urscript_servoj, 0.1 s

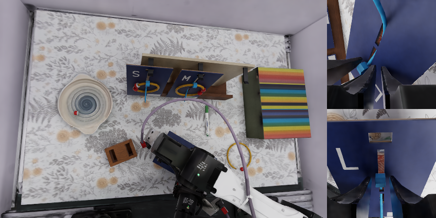R joints 57 129 114 -72 0 -3, 227 47 78, 4 4 -100, 87 -50 1, 23. L joints -78 83 34 3 -35 39, 180 24 77, 69 -43 -58, -64 1 -77, 7. Camera 315 218 702, 12 -19 -97, -1 -98 19
servoj([0.9972, 2.2543, 1.9931, -1.2537, -0.0023, -0.0447]) # right
rq_move(193) # right
servoj([-1.3666, 1.4403, 0.5896, 0.0476, -0.6188, 0.6798]) # left
rq_move(235) # left

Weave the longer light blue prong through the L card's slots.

servoj([0.9964, 2.2511, 2.0619, -1.3246, -0.0025, -0.0455]) # right
rq_move(194) # right
rq_move(233) # left
